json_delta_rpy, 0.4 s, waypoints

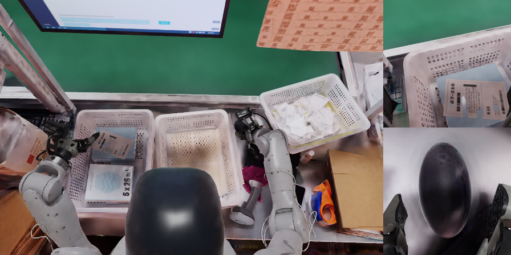R 595 -274 29, 56 27 -78, 47 -88 3, 88. L 460 357 307, 93 -24 -26, -25 -97 0, 121. Camera 42 -32 1259, 41 0 -91, 3 -100 1

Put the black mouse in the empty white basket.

{"right": {"position": {"x": 5.9, "y": 4.4, "z": -12.3}, "rotation": {"roll": -0.2, "pitch": 0.4, "yaw": -0.1}, "grip": 0.39}}
